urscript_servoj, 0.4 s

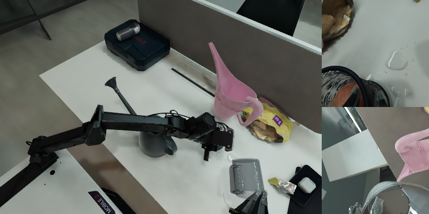R joints -24 84 19 81 -36 125, 370 -356 219, 96 21 18, 7 46 -89, 11. L joints -46 153 144 -25 -1 28, 500 -202 89, 57 -57 -59, -82 -45 -35, 15. Camera 134 -194 732, 43 36 -83, 66 -75 1
servoj([-0.4243, 1.4660, 0.3354, 1.4124, -0.6234, 2.1800]) # right
rq_move(224) # right
servoj([-0.8076, 2.6693, 2.5163, -0.4379, -0.0234, 0.4808]) # left
rq_move(212) # left

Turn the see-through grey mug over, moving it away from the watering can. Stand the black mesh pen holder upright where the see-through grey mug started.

servoj([-0.4238, 1.4679, 0.3343, 1.4163, -0.6218, 2.1804]) # right
rq_move(255) # right
servoj([-0.8059, 2.6773, 2.5366, -0.4590, -0.0112, 0.4803]) # left
rq_move(174) # left
